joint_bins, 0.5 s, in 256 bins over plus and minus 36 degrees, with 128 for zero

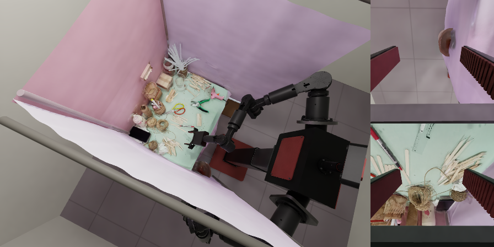R joints -33 110 -140 64 7 -85 77, 551 103 121, 50 12 -86, -13 99 6, 86. L joints 51 70 -96 -113 -49 143 -50, 368 478 180, -1 1 -100, 2 -100 -1, 86. Camera 531 206 1232, 7 -18 -98, -91 -42 1

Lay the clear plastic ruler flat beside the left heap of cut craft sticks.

123 127 89 109 154 153 139 255 128 128 128 128 128 128 128 255
